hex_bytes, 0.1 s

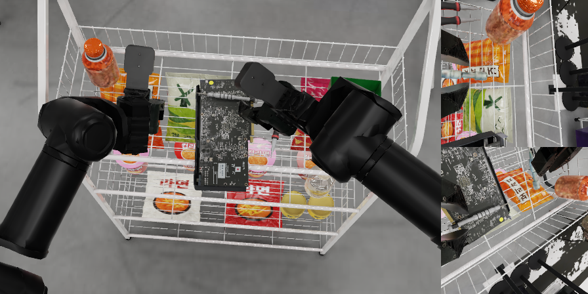R 55 988 473, -40 76 51, 53 -26 80, 23. L -157 1030 483, -6 82 56, 99 12 -6, 24. Camera 1090, 0 94 35, 100 0 0

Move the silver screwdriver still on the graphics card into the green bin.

7FE8028158148087C0C1A8007EE810800800800B82
